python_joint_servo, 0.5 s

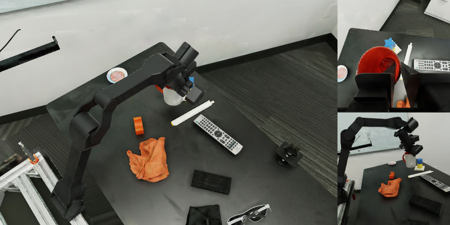R joints 3 121 112 -52 -7 -2, 521 44 152, 48 14 -87, 13 -99 -9, 7. Camera 78 -380 936, 36 40 -84, 75 -67 0
arm.servo_j([0.046, 2.111, 1.963, -0.914, -0.118, -0.035])
arm.gripper.move(0.007)

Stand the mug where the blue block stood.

arm.servo_j([0.222, 2.269, 2.124, -0.913, -0.135, -0.061])
arm.gripper.move(0.000)
